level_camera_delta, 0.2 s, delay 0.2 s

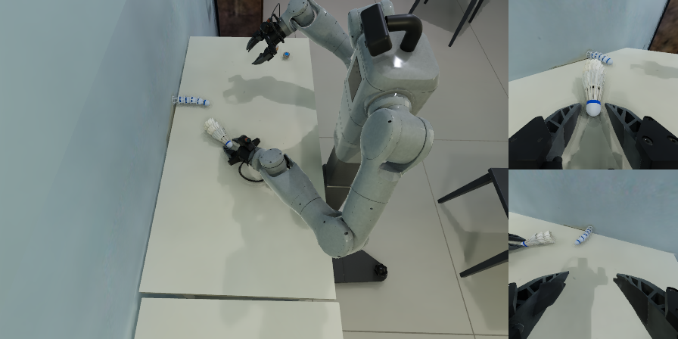R -8 850 1028, -77 59 -26, -33 -2 94, 79. L -94 964 662, -63 42 65, 72 0 70, 41. Camera 982, 0 87 50, 100 0 0

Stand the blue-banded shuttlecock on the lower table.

L498503504500501500499
